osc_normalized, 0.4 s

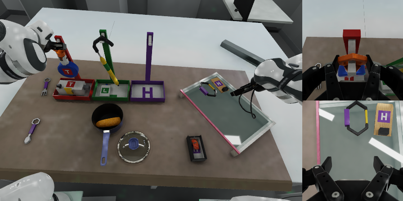R 535 -466 221, 31 25 -92, 53 -85 -5, 80. L 670 472 319, 71 1 -70, 2 -100 0, 59. Camera 5 0 851, 57 -2 -82, 4 -100 5

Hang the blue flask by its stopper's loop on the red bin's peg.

[0.000, -0.264, -0.009, -0.070, 0.048, -0.066, -0.82, 0.000, 0.000, 0.000, 0.000, 0.000, 0.000, 0.58]
